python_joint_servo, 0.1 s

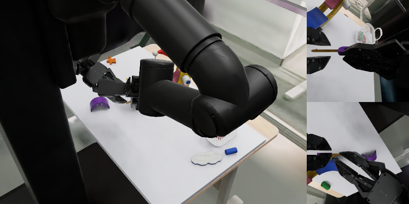R joints -1 -72 80 -140 63 22 24, 115 -59 183, 22 59 -78, 51 61 61, 11. L joints -11 54 -98 -131 4 32 34, 110 -8 157, 49 -62 -61, -87 -36 -34, 26. Camera -320 -720 898, 45 58 -68, 79 -61 0
right.servo_j([-0.019, -1.261, 1.398, -2.446, 1.098, 0.378, 0.414])
right.gripper.move(0.011)
left.servo_j([-0.189, 0.951, -1.710, -2.286, 0.066, 0.553, 0.601])
left.gripper.move(0.026)

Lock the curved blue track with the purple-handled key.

right.gripper.move(0.000)
left.servo_j([-0.193, 0.931, -1.702, -2.261, 0.073, 0.552, 0.595])
left.gripper.move(0.025)
